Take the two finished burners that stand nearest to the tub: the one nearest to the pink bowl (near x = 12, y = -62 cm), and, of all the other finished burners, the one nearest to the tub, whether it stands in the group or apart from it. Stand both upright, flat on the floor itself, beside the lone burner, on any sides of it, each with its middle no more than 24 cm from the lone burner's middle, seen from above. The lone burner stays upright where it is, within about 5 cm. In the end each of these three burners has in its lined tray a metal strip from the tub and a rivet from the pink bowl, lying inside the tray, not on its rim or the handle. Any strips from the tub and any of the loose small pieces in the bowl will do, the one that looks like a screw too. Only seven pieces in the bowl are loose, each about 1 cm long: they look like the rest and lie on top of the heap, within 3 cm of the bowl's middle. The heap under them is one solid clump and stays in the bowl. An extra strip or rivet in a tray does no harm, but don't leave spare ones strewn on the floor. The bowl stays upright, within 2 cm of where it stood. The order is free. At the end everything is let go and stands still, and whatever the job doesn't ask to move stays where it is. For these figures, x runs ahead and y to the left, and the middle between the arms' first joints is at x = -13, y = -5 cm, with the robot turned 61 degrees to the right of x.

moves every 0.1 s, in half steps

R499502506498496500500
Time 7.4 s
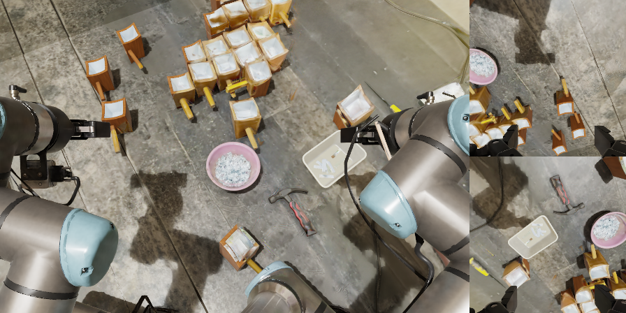C563 R572655340497588547400497498088 L430649339499587550400500498088

R500508520495486495500
R498518544491468492500
R492532576487448485500
R481552610481426480500
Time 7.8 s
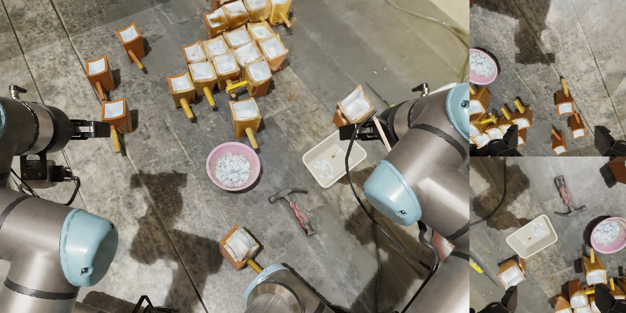C563 R571657344494590543401500487088 L430649339499587550400500498088

R463578644476408475500
R439606674473390470500
R408638694471376468500
R418616655479402474500
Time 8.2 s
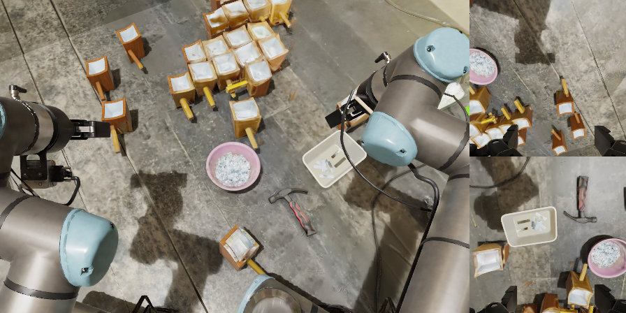C563 R566668363489595529415507447088 L430649339499587550400500498088

R390640660477396473500
R360662659477392473500
R383634624482414478500
R354658625482404476500
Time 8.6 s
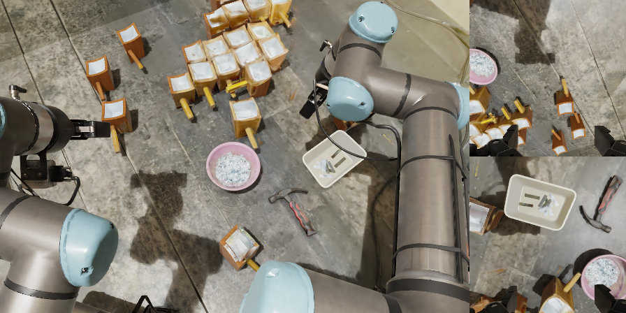C563 R552685381490598516445508417088 L430649339499587550400500498088

R331676617482402476500
R361642588485422481500
R346656581485418481500
R347654565485424483500
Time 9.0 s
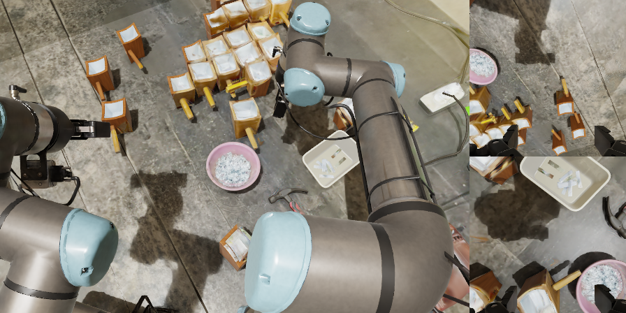C563 R534703393494600506479505402088 L430649339499587550400500498088

R353648554487428483500
R378622540490442488500
R416584525494460491500
R448552515497476495500
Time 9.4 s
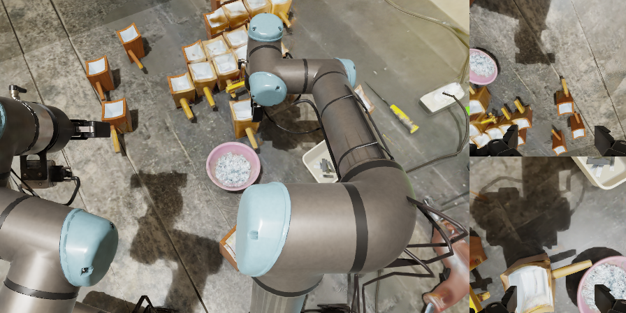C563 R520718399499600501504501400088 L430649339499587550400500498088

R474528507498488498500
R487514504498494498500
R493506503
R498502502
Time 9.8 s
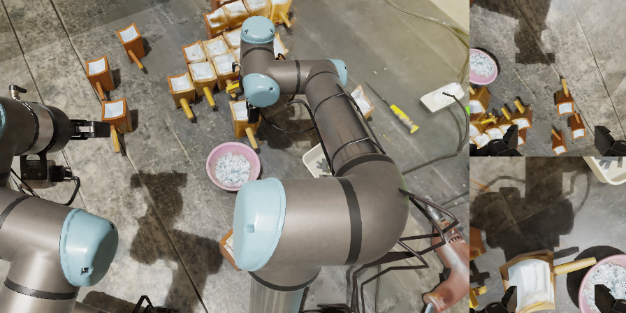C563 R517720399500600500507500400088 L430649339499587550400500498088

hold
hold
hold
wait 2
R500510500500500502460
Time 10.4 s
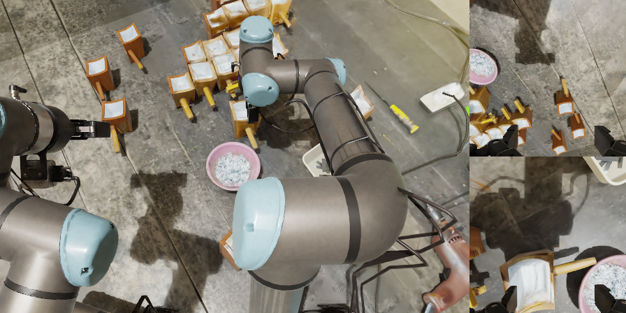C563 R517720399500600500508500400088 L430649339499587550400500498088

R500522502500500502460
R498532502500498502460
R498542502
R500544502500498500464
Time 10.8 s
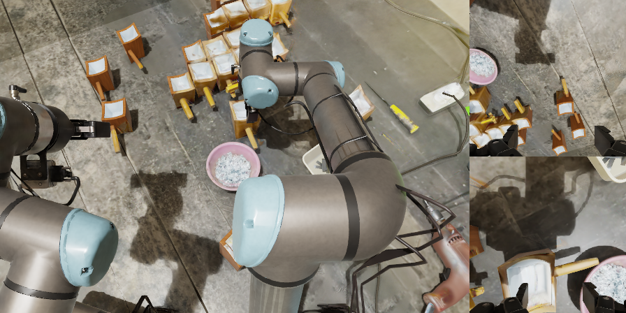C563 R517723399500600500508500400058 L430649339499587550400500498088

R500546502500500500479
R500546500500500500493
R500548500
R500548500
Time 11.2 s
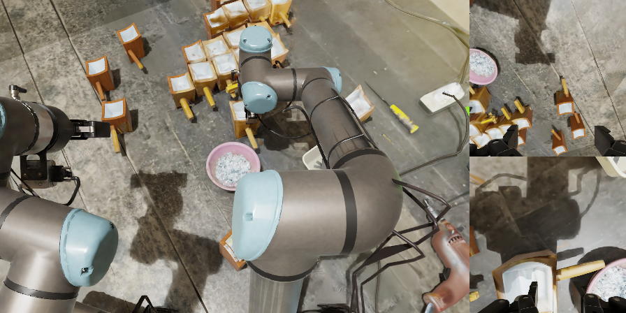C563 R517729400500600500509500400044 L430649339499587550400500498088

R500548500
R500536500
R500526500
R500516498500500500460
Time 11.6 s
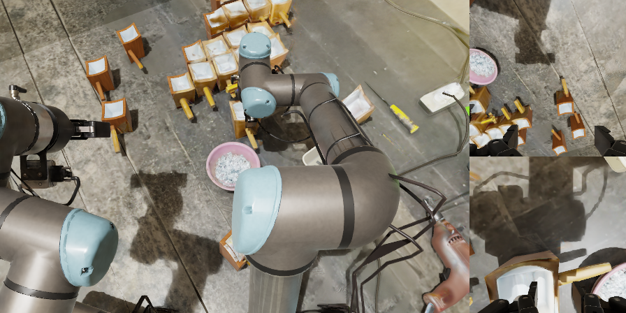C563 R517733400500600500509500400044 L430649339499587550400500498088

R500508498500500500460
R500504498500500500460
hold
R500498500500500500464
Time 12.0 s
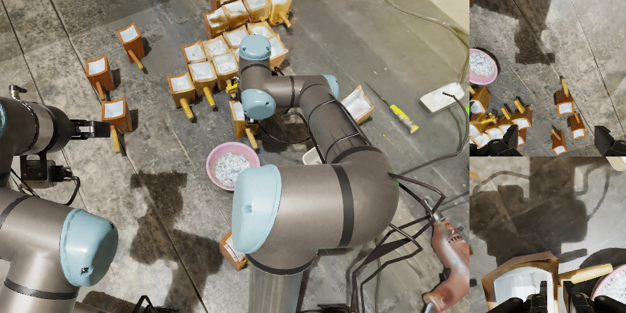C563 R517734400500600500509500400018 L430649339499587550400500498088

R500498500500500500478
R500484500500500500486
R500472500500500500486
R498442498500500500486
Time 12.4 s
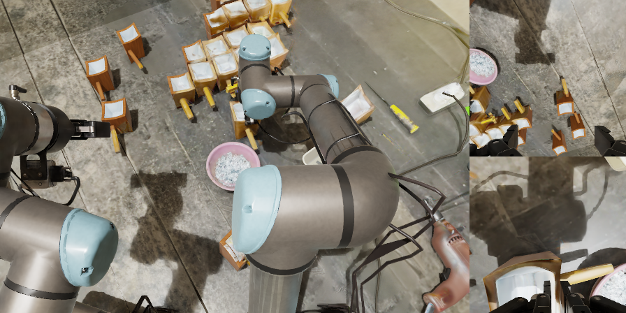C563 R517734399500600499509499400014 L430649339499587550400500498088

R496412497
R483388472
R471370448
R460362423
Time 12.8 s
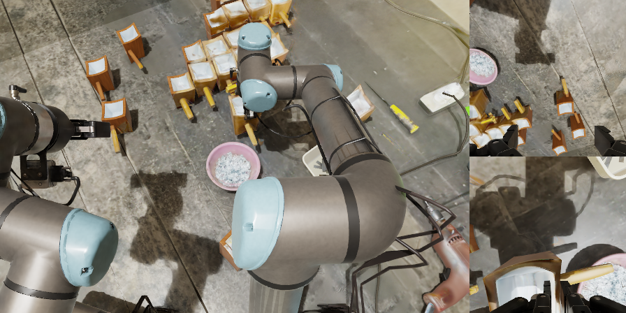C563 R515722396500600499509499400014 L430649339499587550400500498088

R451358405
R446358396
R457394416
R455394414
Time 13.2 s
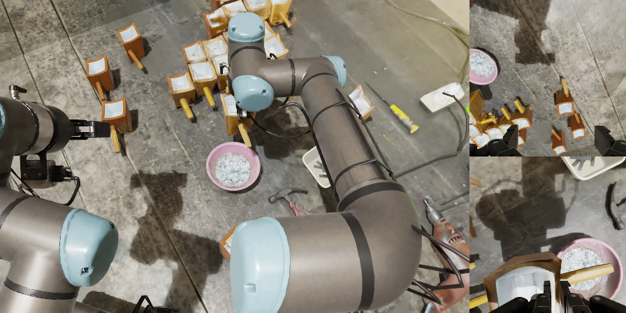C563 R509706386500600499509499400014 L430649339499587550400500498088

R454392410
R450382401
R453386406
R456392412
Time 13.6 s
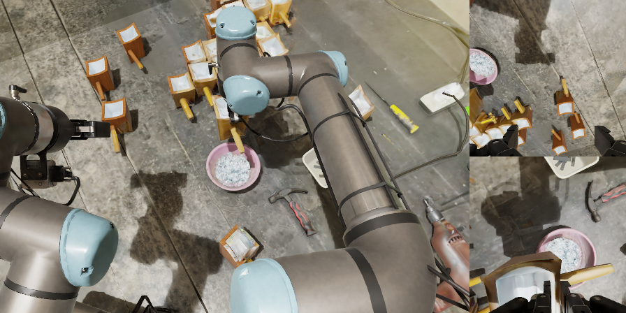C563 R504694375500600499509499400014 L430649339499587550400500498088

R467420437
R479446459
R488468477
R494482489
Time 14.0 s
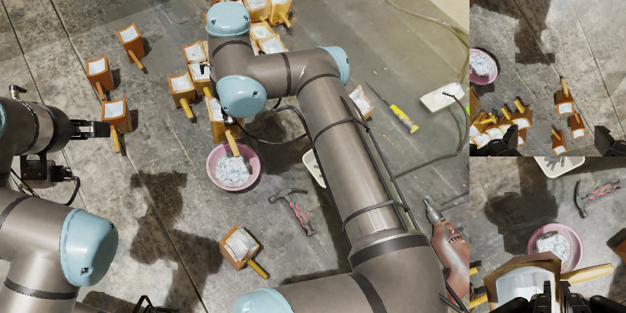C563 R501687369500600499509499400014 L430649339499587550400500498088

R497488495
R498492498
R498494500
R500496500
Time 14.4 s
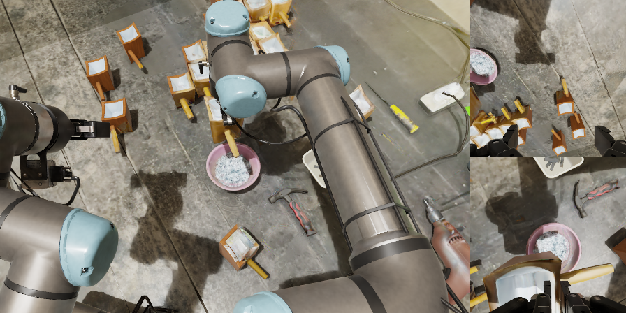C563 R501685368500600500509500400014 L430649339499587550400500498088

hold
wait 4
R489514492
R464546465
R427592421
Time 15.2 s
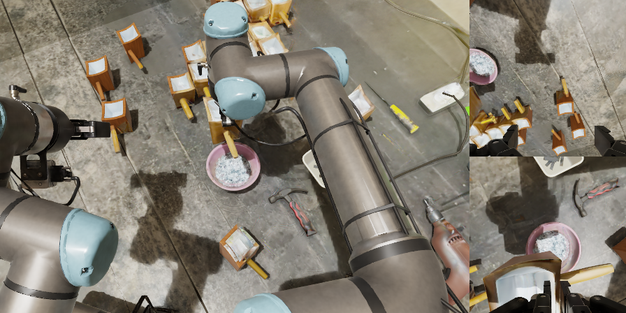C563 R499687367500600500509500400014 L430649339499587550400500498088

R394642370
R375680320
R399650344
R406662317500502500490
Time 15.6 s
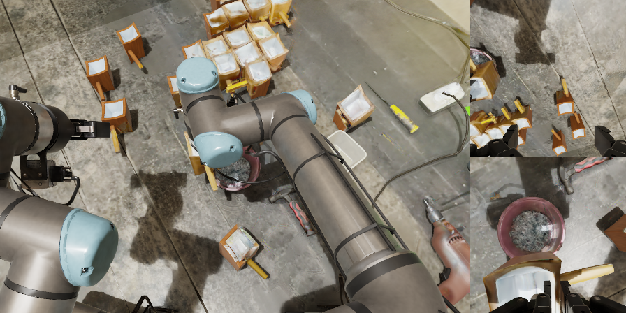C563 R486705350500600500509500400014 L430649339499587550400500498088

R421660304
R442624342
R454616345
R471590374
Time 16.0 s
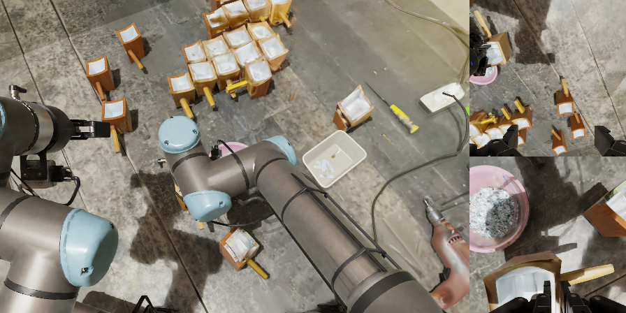C563 R478721330500600500508500400014 L430649339499587550400500498088

R482564411
R491540441
R496522469
R497512483
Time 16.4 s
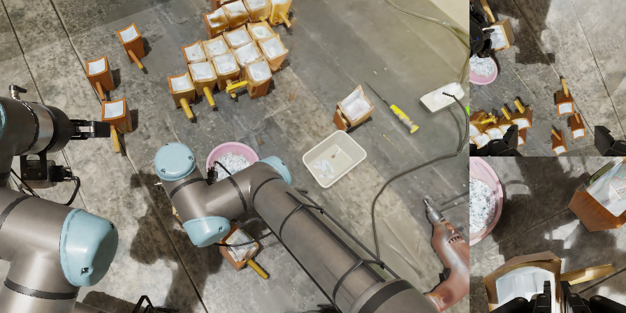C563 R476727322500600500508500400014 L430649339499587550400500498088

R500506492
R499504496
hold
hold
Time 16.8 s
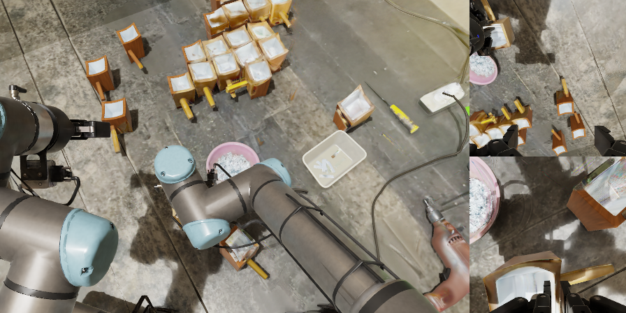C563 R476728321500600500508500400014 L430649339499587550400500498088

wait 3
R500508500
R500518500
R500524500
R500528500
R500526500
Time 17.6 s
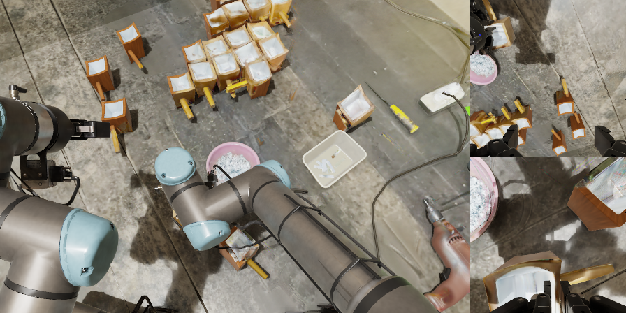C563 R476730321500600500508500400014 L430649339499587550400500498088

R500524500
R500520500
R500520500
R500514500
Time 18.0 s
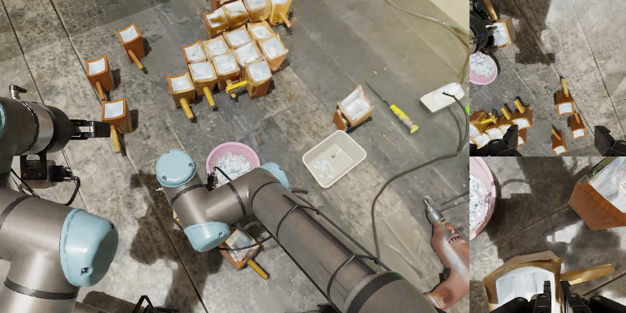C563 R476732321500600500508500400014 L430649339499587550400500498088

R500510500
R500506500500500500530
R500504500500500500530
R500502500500500500530
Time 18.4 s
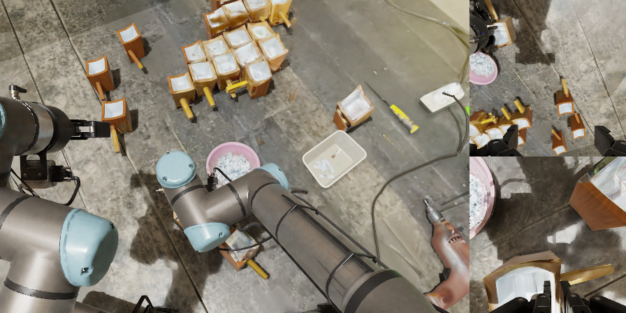C563 R476733321500600500508500400015 L430649339499587550400500498088

R500502500500500500530
R500500498500500500527
R500500498500500500512
R500474498
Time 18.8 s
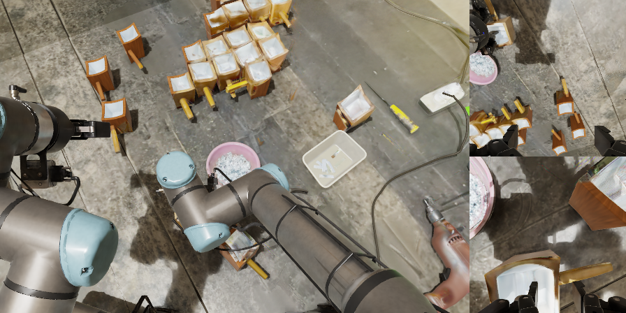C563 R476734321500600500508500400044 L430649339499587550400500498088

R500446500
R507422503500504500500
R512406510500506500500
R513424509500506500500
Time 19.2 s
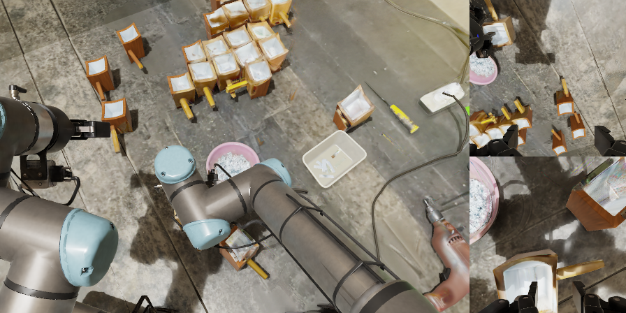C563 R477726321500600500507500400044 L430649339499587550400500498088

R511446508
R507468505
R503482505
R504490503
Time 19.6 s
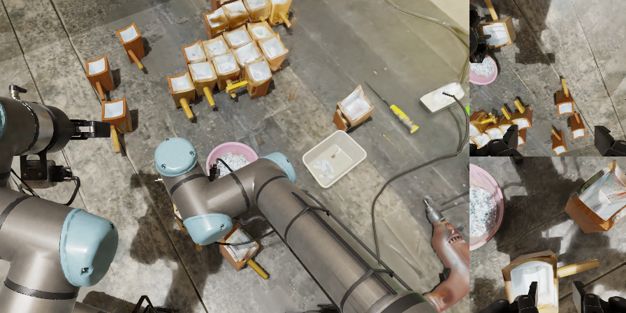C563 R478721321500600500505500400044 L430649339499587550400500498088

R502494502
hold
hold
hold
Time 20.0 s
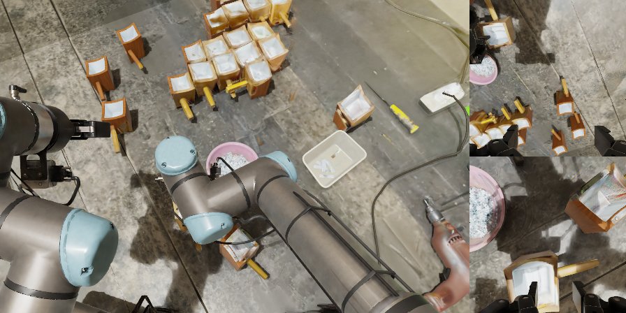C563 R478720322500600500505500400044 L430649339499587550400500498088

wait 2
R501502506500502500500
R506500520500512500500
R518498544500524500500
R532494575500542500500
R549490607500558500500
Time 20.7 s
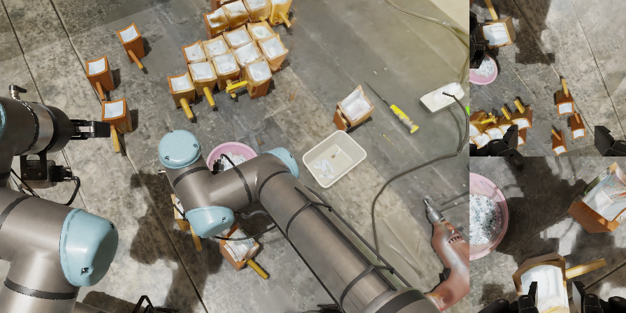C563 R480720326500600500496500400044 L430649339499587550400500498088

R570488637500576500500
R591486662500592500500
R617486685500606500500
R643486700500618500500
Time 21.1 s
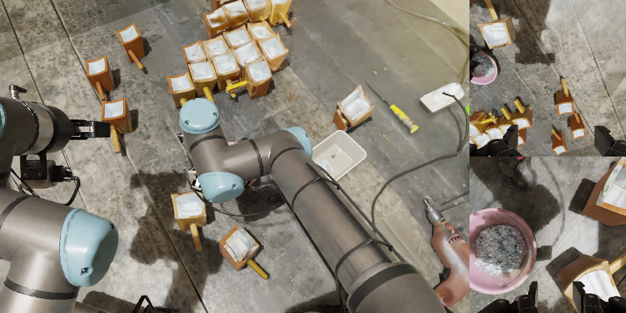C563 R489719345500600500461500408044 L430649339499587550400500498088

R672488710500626500500
R640492661500600500500
R663494661500604500500
R687496660498612500500
